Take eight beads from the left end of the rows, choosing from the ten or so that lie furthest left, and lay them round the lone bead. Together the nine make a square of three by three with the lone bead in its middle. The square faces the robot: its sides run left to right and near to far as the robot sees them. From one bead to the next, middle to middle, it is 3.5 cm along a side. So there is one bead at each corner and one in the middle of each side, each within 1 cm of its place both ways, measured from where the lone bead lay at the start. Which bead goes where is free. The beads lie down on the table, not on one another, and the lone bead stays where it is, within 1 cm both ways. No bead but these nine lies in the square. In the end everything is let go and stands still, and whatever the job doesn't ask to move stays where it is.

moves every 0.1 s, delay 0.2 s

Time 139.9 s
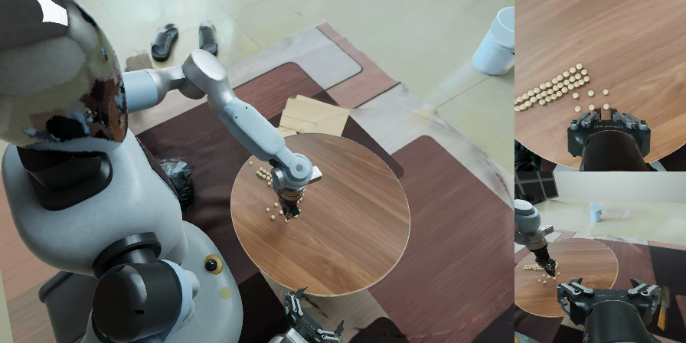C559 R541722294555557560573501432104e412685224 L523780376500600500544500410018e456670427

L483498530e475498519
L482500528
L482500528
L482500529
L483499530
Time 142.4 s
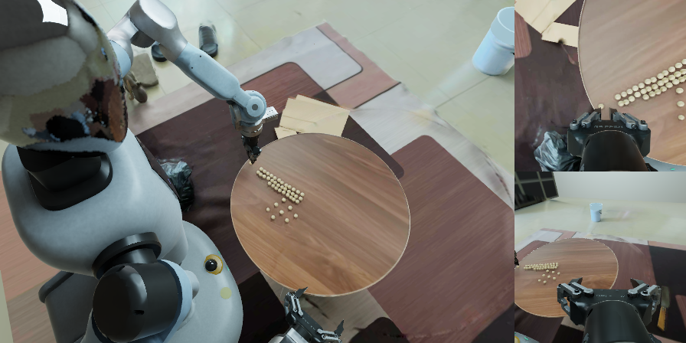C559 R541722294555557560573501432104e412685224 L493781429500600499543499410018e426649450

L497501502e505492500
L500499503
hold
hold
hold
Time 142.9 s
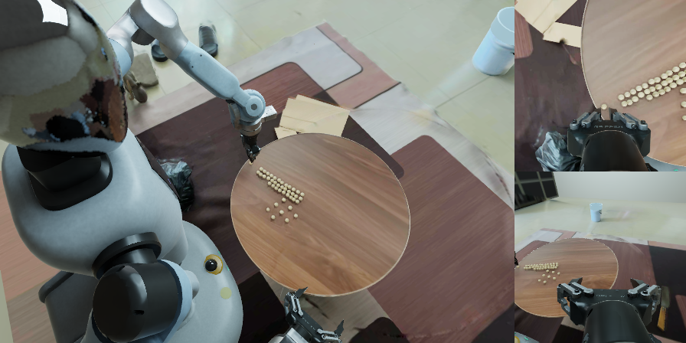C559 R541722294555557560573501432104e412685224 L492781430500600500543500410018e426647450

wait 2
L500503500
L500506500
L498508499
L497509499e510496498
L498509499e513494497
L500507502
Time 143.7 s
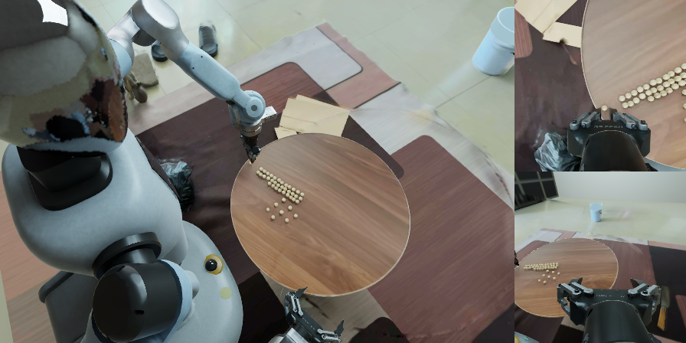C559 R541722294555557560573501432104e412685224 L492784430500600499544499410018e428648450

L500505502
L499503500
L498502499500500500488e508493498
L498502499500500500488e510490498
L499500501501501500493
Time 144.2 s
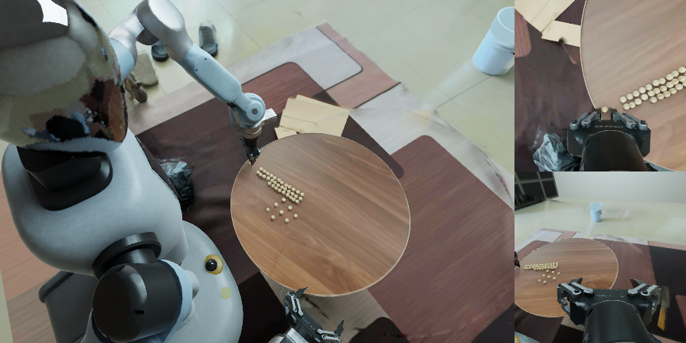C559 R541722294555557560573501432104e412685224 L492786430500600499544499410014e431646449

hold
hold
hold
hold
hold
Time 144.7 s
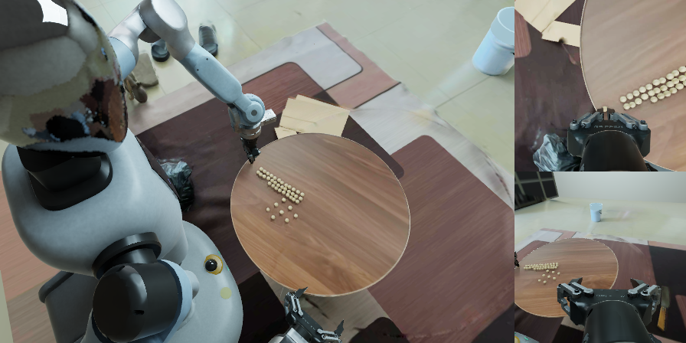C559 R541722294555557560573501432104e412685224 L492786431500600500544500410009e433644449

hold
L501492500
L501485500
L504482494
L506482485
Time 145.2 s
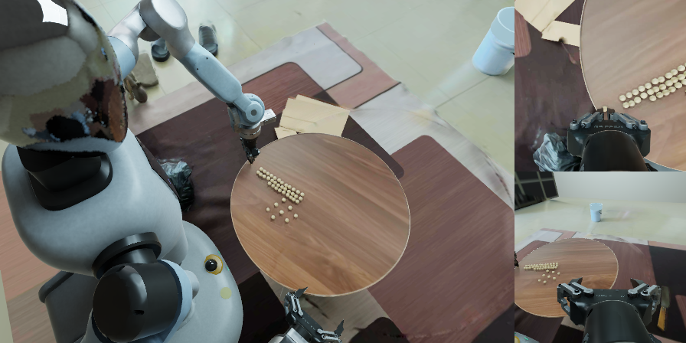C559 R541722294555557560573501432104e412685224 L492783430500600500544500410009e434643449

L511488475e514490496
L514494470e520495493
L512498469
L511499469
L512500466
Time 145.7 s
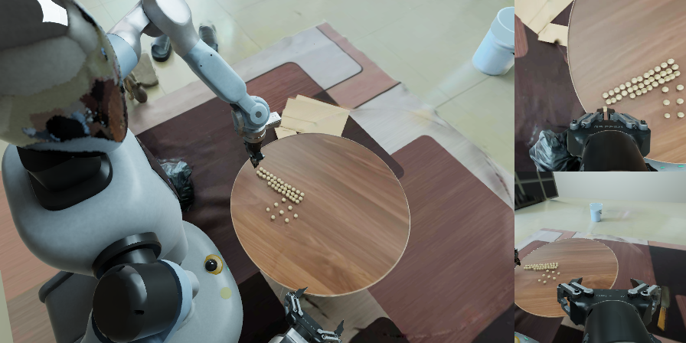C559 R541722294555557560573501432104e412685224 L497778419500600501544500410009e438640447

L512501467
L512501467e512517492
L512501467e509520492
L512502465
L513501466
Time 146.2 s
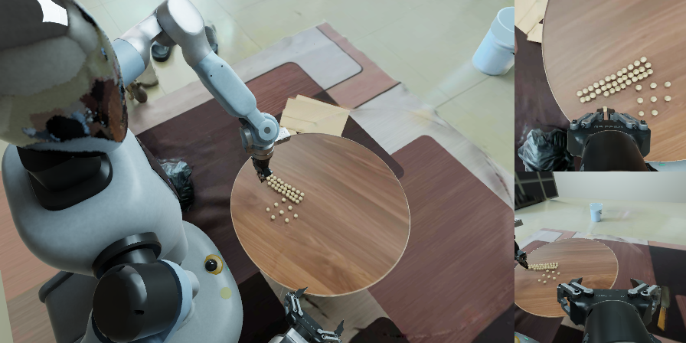C559 R541722294555557560573501432104e412685224 L503778403500600501544501410009e447645442

L513500468
L512500469e508524489
L512501468e505529489
L512502466
L513501468
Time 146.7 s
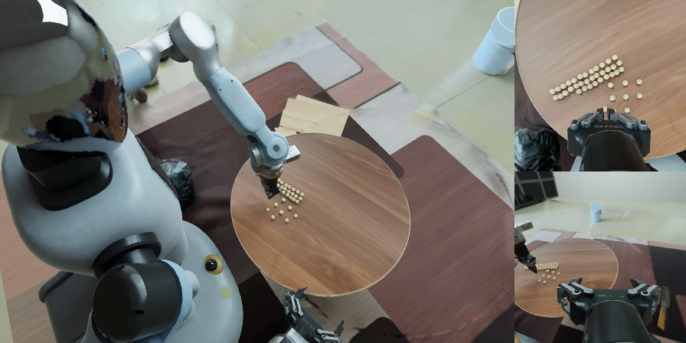C559 R541722294555557560573501432104e412685224 L509778387500600501543501410009e453653437

L512501472e508522486
L509502477e502526488
L507503477
L506504483
L506506487e500519491
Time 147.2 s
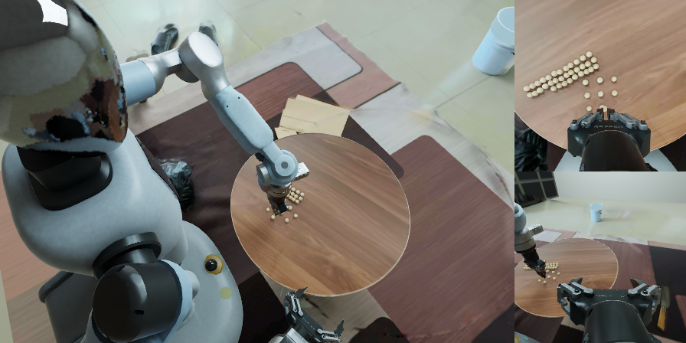C559 R541722294555557560573501432104e412685224 L515778373500600500543500410009e457663430

L503508492e495521493
L501509492
L501508496
L501507499
L500508500e495513497
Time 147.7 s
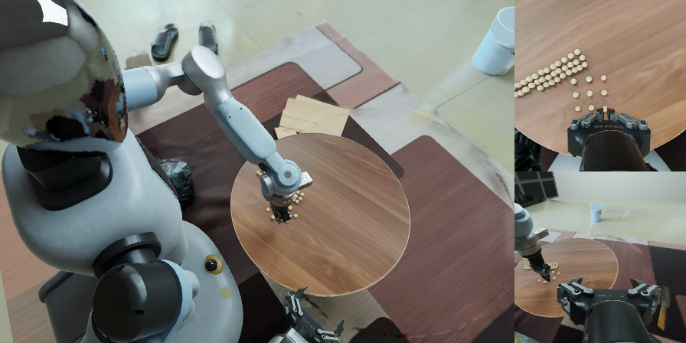C559 R541722294555557560573501432104e412685224 L517781368500600500544500410009e458669426

L499508500e494514497
L498509499
L500508501
L500505501
L499503500
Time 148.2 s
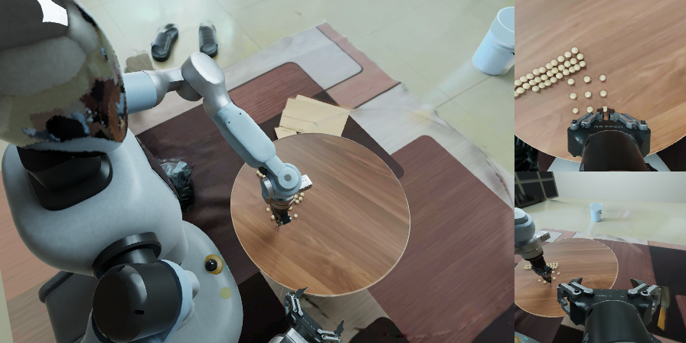C559 R541722294555557560573501432104e412685224 L517785368500600500544500410009e457673425

L499502500500500500510
L499502500500500501510
L499502501500500501508e496506499
Le496506500
hold
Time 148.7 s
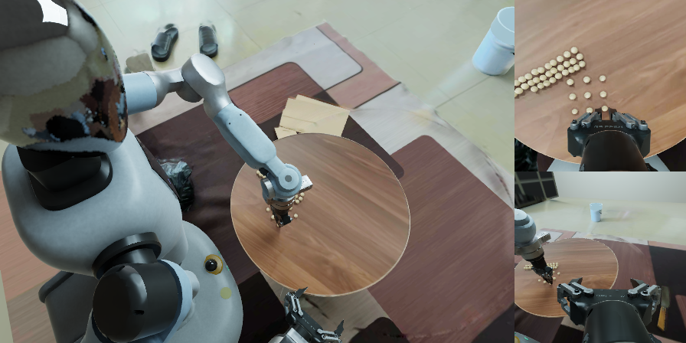C559 R541722294555557560573501432104e412685224 L517785368500600500543500410018e457673425

hold
hold
L500493500
L500486500
L501475501
L502468504
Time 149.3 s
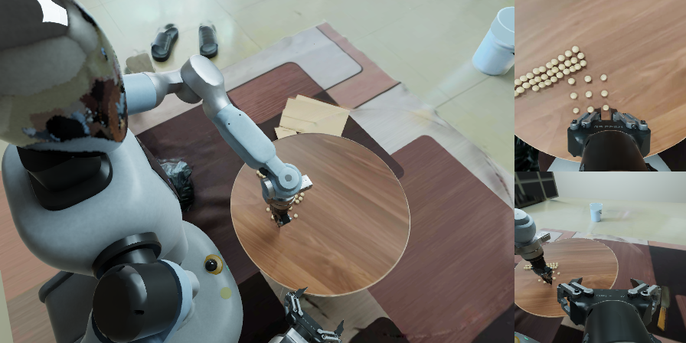C559 R541722294555557560573501432104e412685224 L516784368499600500544500410018e456673426

L502463508500500499540
L501462512500500499540
L500464515500500499540
L499466515500500499540
L499473513500501499540
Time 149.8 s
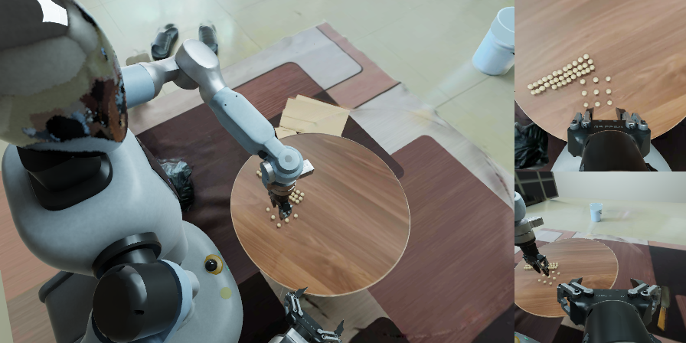C559 R541722294555557560573501432104e412685224 L516767374499600500544501410060e453666432

L500479511500501499529
L500489505500500500514
L501496501500500499505
hold
hold
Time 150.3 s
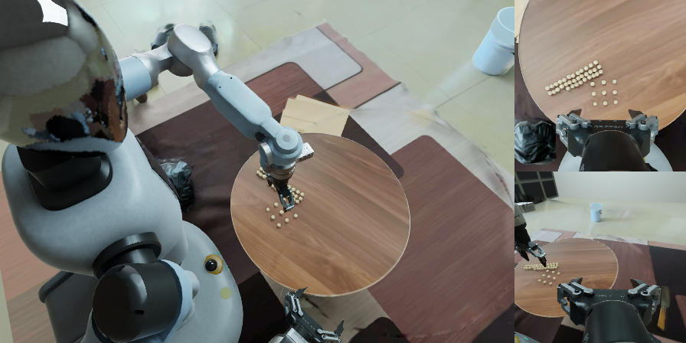C559 R541722294555557560573501432104e412685224 L515759378500600500544500410102e450661436

hold
hold
hold
hold
hold
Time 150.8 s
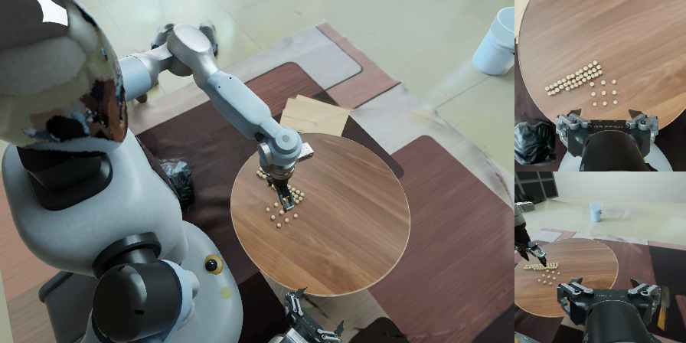C559 R541722294555557560573501432104e412685224 L515758378500600500544500410102e450661436

hold
hold
hold
hold
hold
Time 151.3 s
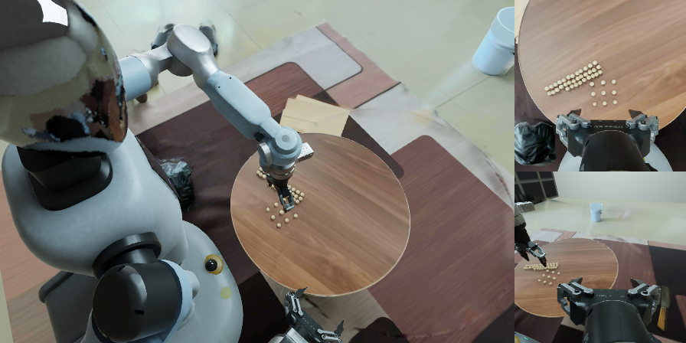C559 R541722294555557560573501432104e412685224 L515758378500600500544500410102e450661436

hold
hold
hold
hold
hold
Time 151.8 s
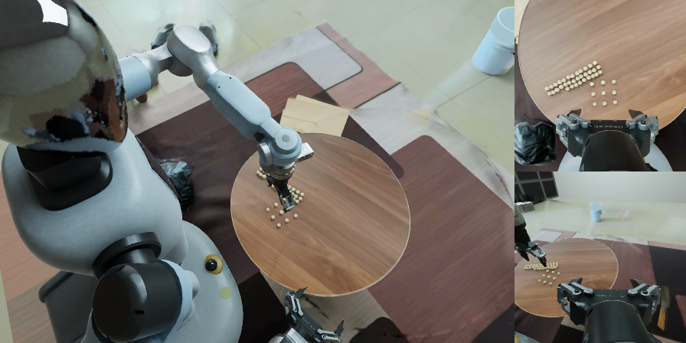C559 R541722294555557560573501432104e412685224 L515758378500600500544500410102e450661436

done
